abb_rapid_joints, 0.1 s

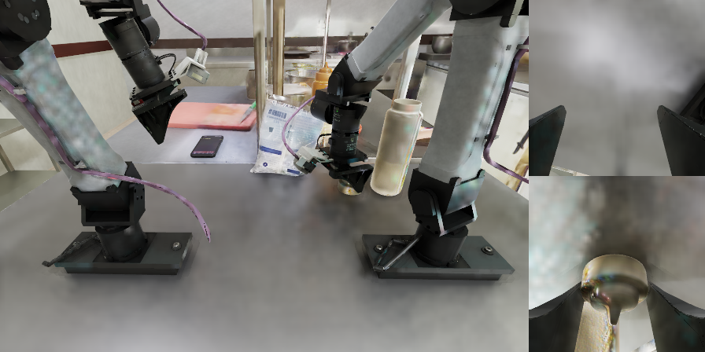R joints 26 94 48 -44 0 -83, 235 -185 0, 0 -1 -100, 94 33 -1, 57. L joints 2 70 64 -75 17 68, 207 250 152, 16 -28 -95, -92 -39 -4, 86. Camera -318 4 339, 86 4 -50, 3 -100 -2
T_ROB_R: MoveAbsJ [26.1,93.8,47.5,-44.3,0.4,-83.5], vmax, fine, tool0;
T_ROB_R: g_MoveTo 57.3;
T_ROB_L: MoveAbsJ [1.8,70.2,64.2,-74.9,16.6,68.1], vmax, fine, tool0;
T_ROB_L: g_MoveTo 86.4;

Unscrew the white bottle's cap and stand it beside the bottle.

T_ROB_R: MoveAbsJ [26.2,93.8,47.5,-44.2,0.3,-83.4], vmax, fine, tool0;
T_ROB_R: g_MoveTo 87.0;
T_ROB_L: MoveAbsJ [2.2,70.4,64.5,-75.2,16.2,68.6], vmax, fine, tool0;
T_ROB_L: g_MoveTo 86.9;
